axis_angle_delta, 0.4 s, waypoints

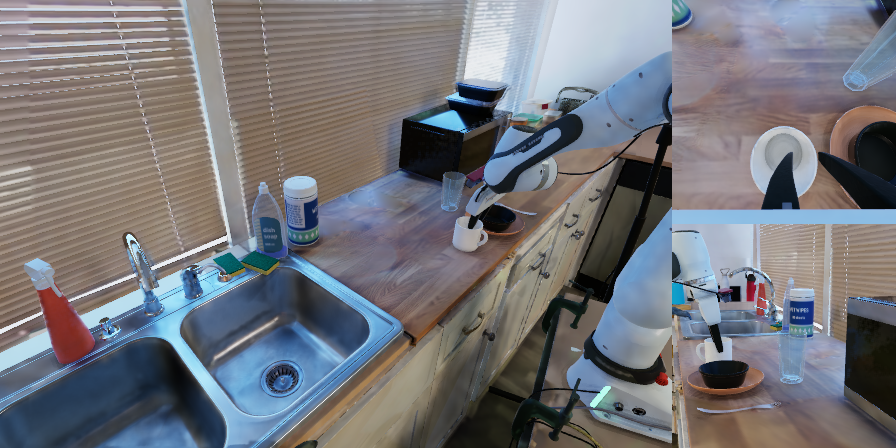R 403 -273 269, 23 -6 -97, -20 -98 1, 38. Camera 200 789 878, 49 -70 -52, -82 -57 -1

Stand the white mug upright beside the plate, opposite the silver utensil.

position: -0.3 0.5 -0.1; rotation: 0.81 -0.51 0.27 0.4; gripper: 3.9
